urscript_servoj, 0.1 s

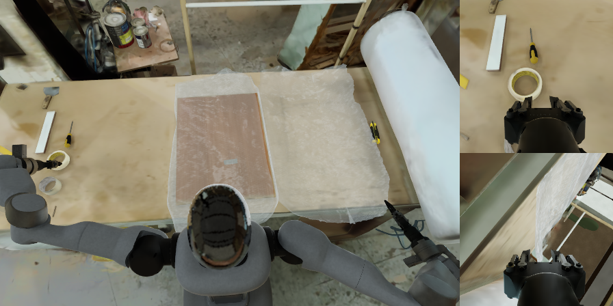R joints 1 -34 -91 72 -58 15 74, 172 -705 125, 94 21 -27, 10 60 79, 46. L joints 108 19 -26 -44 -91 27 48, 481 781 83, 50 0 -86, 0 -100 0, 39. Camera -144 -11 1209, 49 -3 -87, -6 -100 0
servoj([0.0127, -0.5989, -1.5964, 1.2547, -1.0148, 0.2690, 1.2948]) # right
rq_move(140) # right
servoj([1.8765, 0.3265, -0.4536, -0.7721, -1.5957, 0.4681, 0.8336]) # left
rq_move(157) # left

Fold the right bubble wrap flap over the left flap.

servoj([-0.0830, -0.6298, -1.4518, 1.2825, -1.1299, 0.2495, 1.3050]) # right
rq_move(143) # right
rq_move(155) # left
